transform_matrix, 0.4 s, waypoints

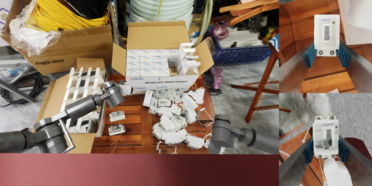R 143 -394 41, -19 -32 -93, -88 48 1, 38. L 465 103 45, 41 -7 -91, -19 -98 -1, 38. Base. Head 0 62. Camera 60 0 782, 47 0 -88, 0 -100 0
right matrix: -0.444 -0.877 -0.185 0.143 -0.815 0.481 -0.323 -0.394 0.372 0.008 -0.928 0.041; gripper: 0.038
left matrix: 0.889 -0.193 0.415 0.465 -0.181 -0.981 -0.069 0.103 0.420 -0.014 -0.907 0.045; gripper: 0.038
base: 0.000 0.000 0.000
head: 0.000 1.080

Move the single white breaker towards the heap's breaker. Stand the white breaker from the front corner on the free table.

right matrix: -0.444 -0.877 -0.185 0.143 -0.815 0.481 -0.323 -0.384 0.372 0.008 -0.928 0.101; gripper: 0.000
left matrix: 0.892 -0.199 0.407 0.415 -0.188 -0.980 -0.066 0.103 0.412 -0.018 -0.911 0.055; gripper: 0.000
base: 0.000 0.000 -0.001
